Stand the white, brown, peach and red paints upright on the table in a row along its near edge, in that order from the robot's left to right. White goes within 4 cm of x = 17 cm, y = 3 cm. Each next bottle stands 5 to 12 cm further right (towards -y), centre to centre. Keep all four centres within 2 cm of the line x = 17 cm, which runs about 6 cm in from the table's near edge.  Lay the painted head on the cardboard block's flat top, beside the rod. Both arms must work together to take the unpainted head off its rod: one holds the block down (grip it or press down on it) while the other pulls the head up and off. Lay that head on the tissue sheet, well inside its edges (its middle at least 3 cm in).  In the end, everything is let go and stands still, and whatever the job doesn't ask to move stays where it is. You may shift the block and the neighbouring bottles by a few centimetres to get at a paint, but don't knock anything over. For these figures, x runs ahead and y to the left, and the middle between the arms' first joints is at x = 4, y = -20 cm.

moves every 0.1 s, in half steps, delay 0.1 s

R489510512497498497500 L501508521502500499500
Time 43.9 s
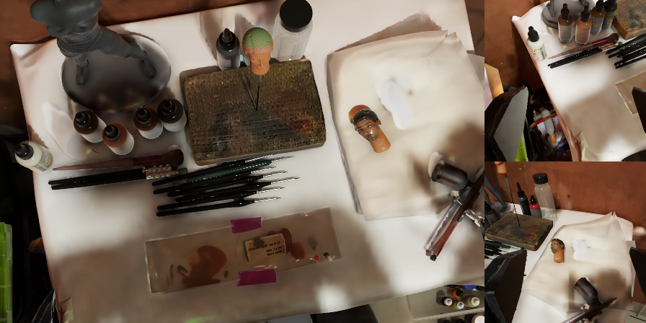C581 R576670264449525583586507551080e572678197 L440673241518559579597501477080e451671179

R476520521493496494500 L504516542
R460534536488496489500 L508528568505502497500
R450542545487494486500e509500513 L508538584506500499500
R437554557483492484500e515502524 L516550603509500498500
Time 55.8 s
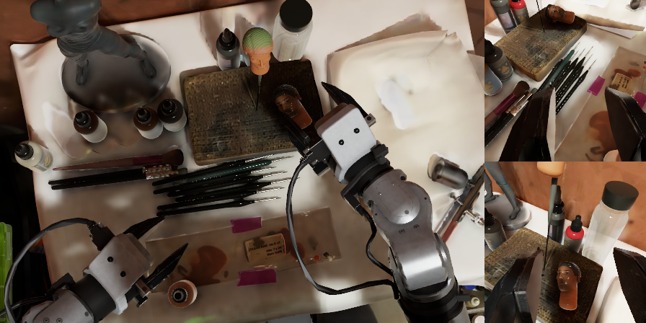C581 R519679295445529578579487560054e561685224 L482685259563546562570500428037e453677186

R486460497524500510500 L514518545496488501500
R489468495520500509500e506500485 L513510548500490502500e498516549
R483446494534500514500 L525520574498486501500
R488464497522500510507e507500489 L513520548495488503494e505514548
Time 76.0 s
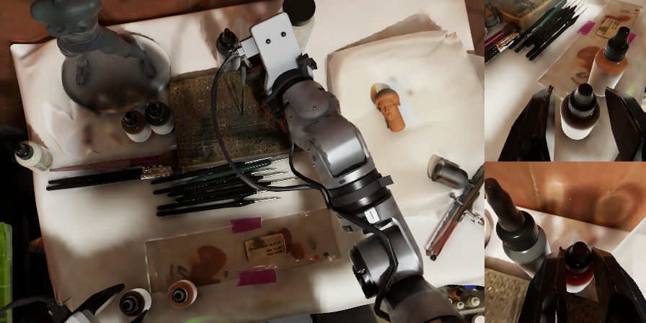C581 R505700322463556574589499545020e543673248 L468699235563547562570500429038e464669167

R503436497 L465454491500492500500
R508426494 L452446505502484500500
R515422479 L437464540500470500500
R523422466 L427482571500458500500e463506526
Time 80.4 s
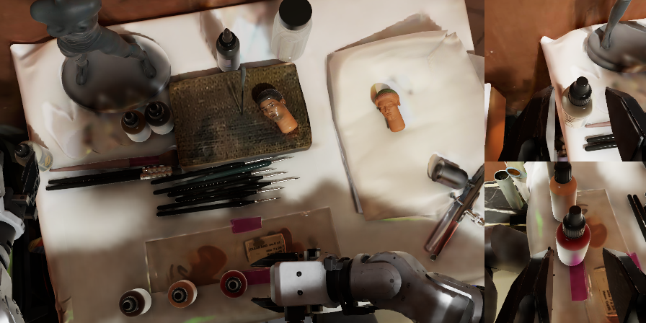C581 R507700240417556496495500600037e586669224 L429696281501547588600499500038e449678200

R568480533 L502518517
R551484529 L502510509
R539488526 L503504505
R523494516 L503500503
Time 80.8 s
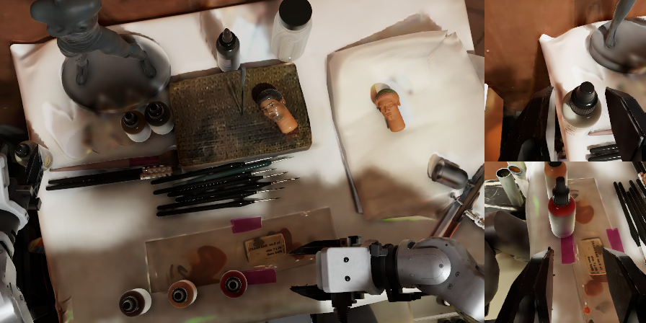C581 R518696245416554495494500600037e592660219 L429699284500548588600500500038e449679203

R514500510 L503500503
R509502504 L503500503
R507504504 L503500503
R507504504 L503498503
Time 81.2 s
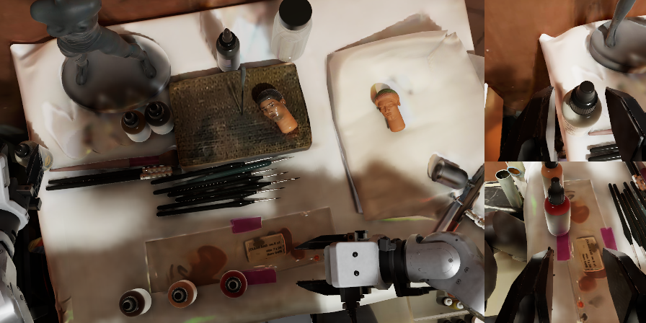C581 R519696246416554496494499600037e593659219 L429699284500548588600499500038e450679203

R508506502 L503498503
R508506502 L503498503
R508506502 L503498503
R508506502 L503498503
R508506502 L503498503
R505504503
R503500503
hold
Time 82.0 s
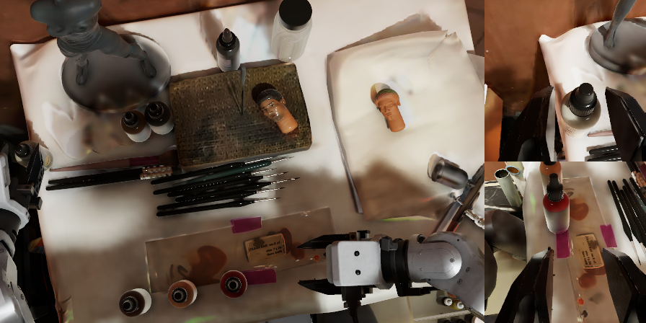C581 R519696246416554496496500600037e593659219 L429699284500548588600499500038e450679203

hold
hold
hold
L500500500500500500462
L500500500500500500462
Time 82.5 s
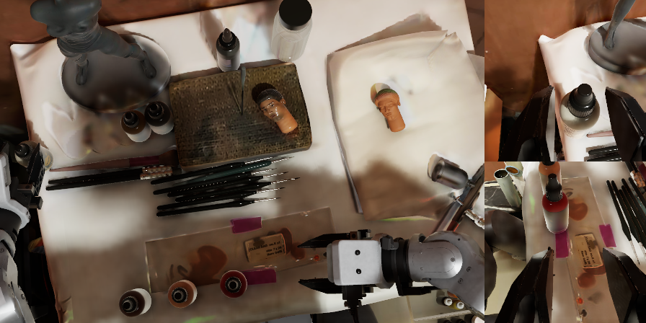C581 R519696246416554496496500600037e593659219 L430699284501548588600499500030e450679203

L500500500500500500478
L500500500500500500482
L500500500500500500482
L500500500500500500482
L501480494
L504462491
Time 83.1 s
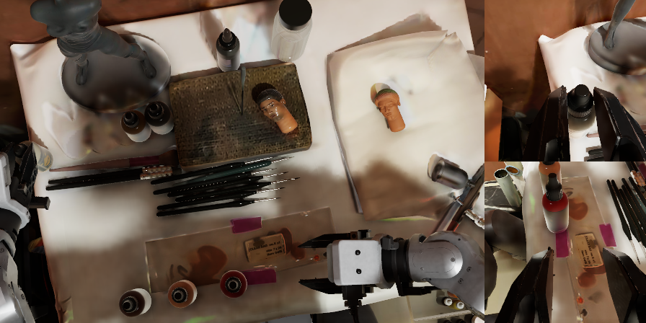C581 R519696246416554496496500600037e593659219 L430699284501548588600499500019e449678202

L511448470500508500490
L518446453500512500490
L531466423500524498490
L541480407502532499490
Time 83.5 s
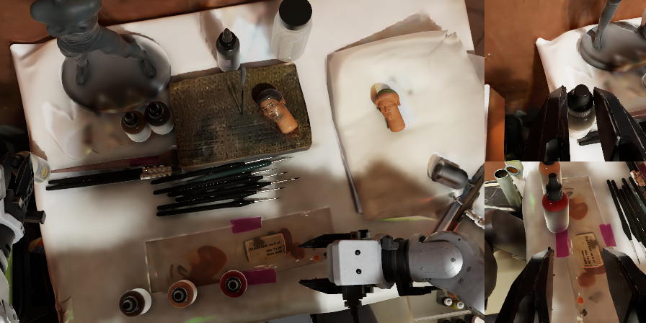C581 R519696246416554496496500600037e593659219 L433692276507550587600499492019e449676195

L547490392504540501490
L551484391508542502490
L552488389508544500490
L549488391508544502490
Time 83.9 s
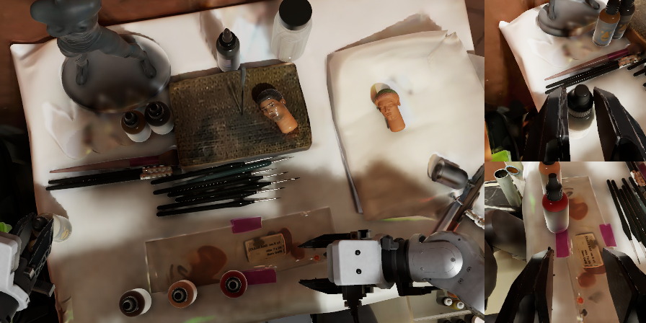C581 R519696246416554496496500600037e593659219 L443693255529550582595497468019e453672178

L541492399507540504490
L536498404505534503490
L525508424503526503490
L520516437501520502490
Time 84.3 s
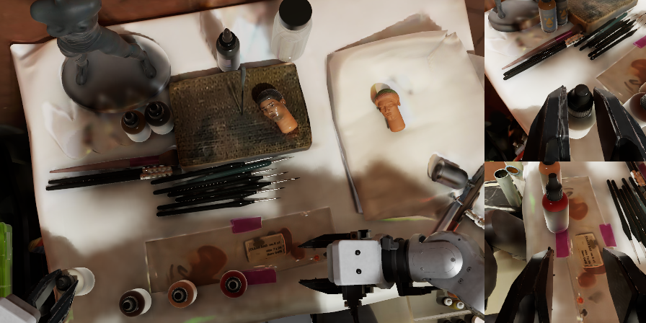C581 R519696246416554496496500600037e593659219 L451692239547546575585499447019e459669169

L510528457500512502490
L506538468498506501490
L501536480
L499530485
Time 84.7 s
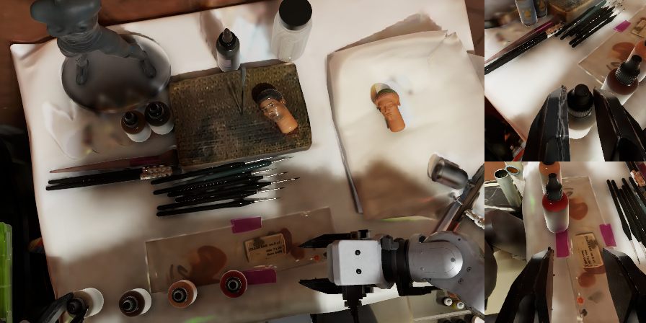C581 R519696246416554496496500600037e593659219 L452697234551546573582501442019e462669167

L498518489
L498512489e495488495
L498506489e496486493
L498504491
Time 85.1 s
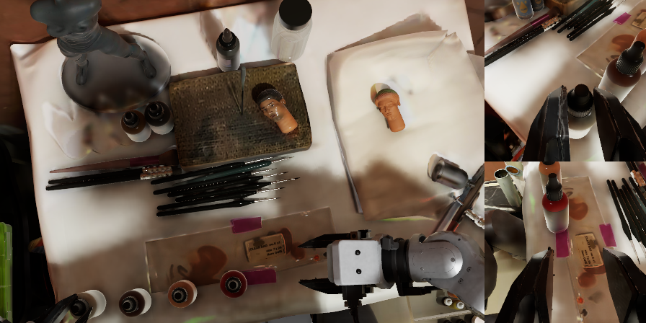C581 R519696246416554496496500600037e593659219 L453699234551547572581501441019e463670168

L498502491
L498502491
L498502491
L498502491
L496502491
L498502491
L498502491
L498502491
L498502491
L498502491497498497520
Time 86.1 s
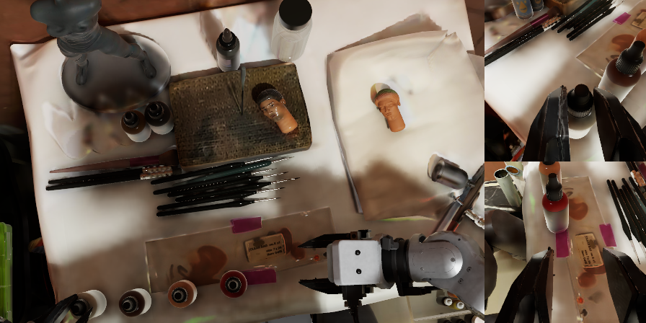C581 R519696246416554496496500600037e593659219 L453699234551547572581501442019e462669167

L498502493497498497520
L497502495498498500515
L498504493
L497504495
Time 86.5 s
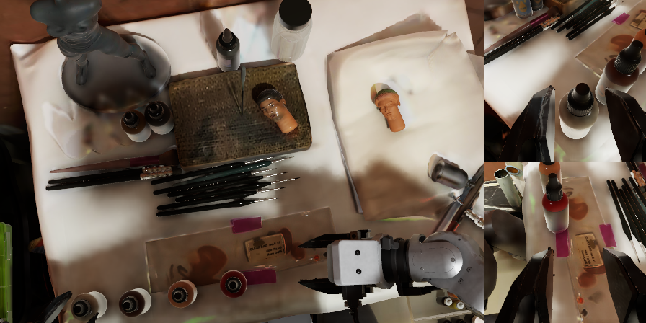C581 R519696246416554496496500600037e593659219 L453699234552546572581500442038e462668167

L497502495
L497504495
L491490486
L483478475
L476460465
L470450462
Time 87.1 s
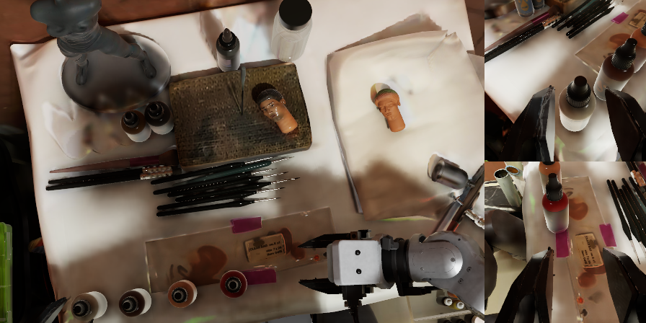C581 R519696246416554496496500600037e593659219 L451697231551547572582500442038e462666166

L472452462e486450480
L473456467e484448482
L478466474
L480472483
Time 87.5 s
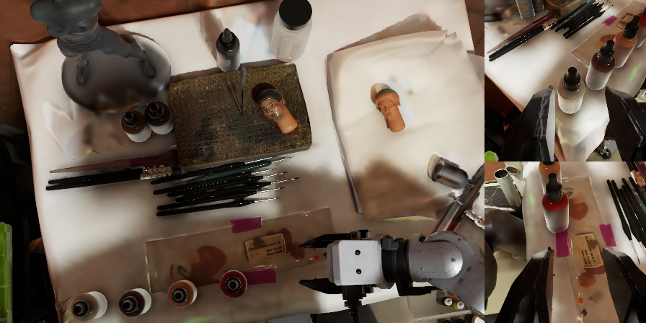C581 R519696246416554496496500600037e593659219 L447688225552547572581500442038e460659162

L486484488
L490492491e495484497
L493498494
L495500495
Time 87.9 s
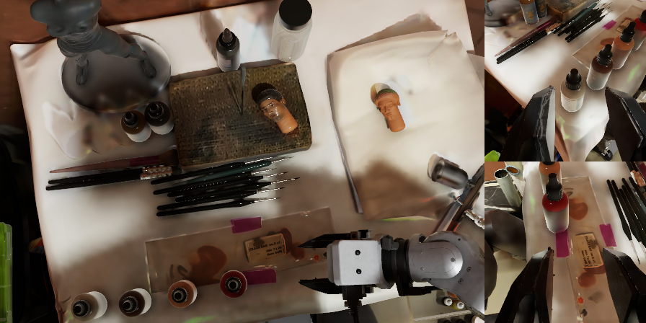C581 R519696246416554496496500600037e593659219 L446686224552547572581500441038e459657162

L495500497
L495500495
L495502495
L495502495
L495502495
L495502495
L495502495
L495500495
L495500495
L495500495
L497500495
L497500497
L497500497
L497500497
L497500497
L497500497
L497500497
L497500497
L497500497
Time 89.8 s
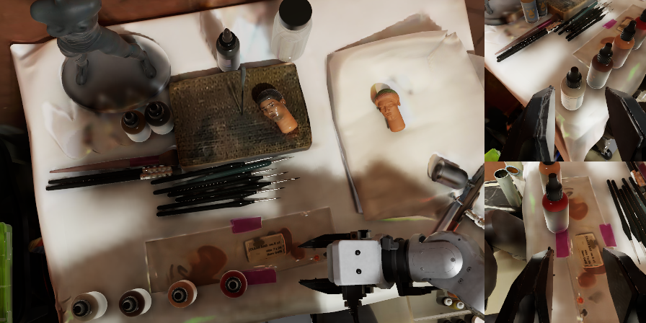C581 R519696246416554496496500600037e593659219 L446686223551547572581500442038e459656162

done
